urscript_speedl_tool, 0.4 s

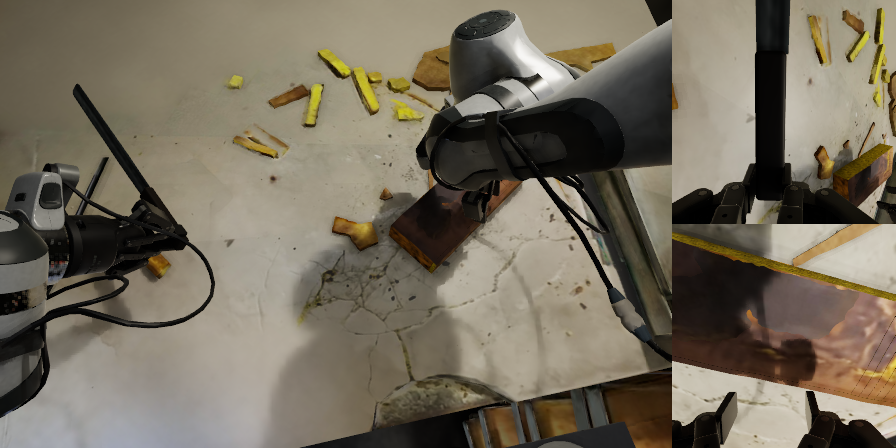R 269 688 368, 28 95 -17, 52 0 86, 61. L -249 613 271, 50 76 41, 59 -64 48, 25. Camera 772, 0 90 43, 100 0 0

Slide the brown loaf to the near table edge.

speedl(in_tool([0.000, 0.126, 0.006, -0.13, 0.18, -0.84]), a=5) # right
rq_move(79) # right
speedl(in_tool([-0.002, -0.001, 0.001, 0.00, 0.00, 0.00]), a=5) # left
rq_move(254) # left
